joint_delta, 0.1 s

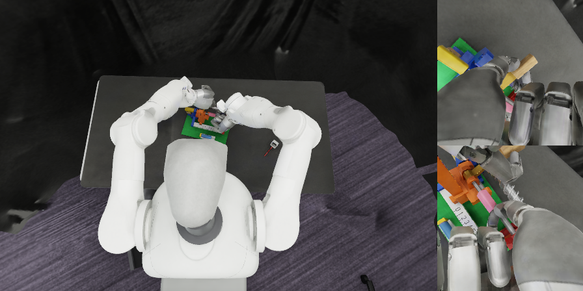R joints 109 -20 -51 78 121 -39 -15, 503 -61 83, 61 57 -55, 73 -14 67, 0, tips -31 -95 187, -32 -99 188, -17 -77 100, 3 -78 93, 23 -84 83. L joints 105 0 -65 52 -132 -42 7, 580 -14 96, 62 -13 -77, -21 -98 0, 12, tips -41 84 194, -40 105 194, -20 75 101, 1 77 96, 18 80 85. Camera -9 -42 1240, 30 -2 -95, -2 -100 1

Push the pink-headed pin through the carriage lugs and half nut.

R500500501501499503498500 L482507508460535482558488t500499500i500499500r500500500l500500500
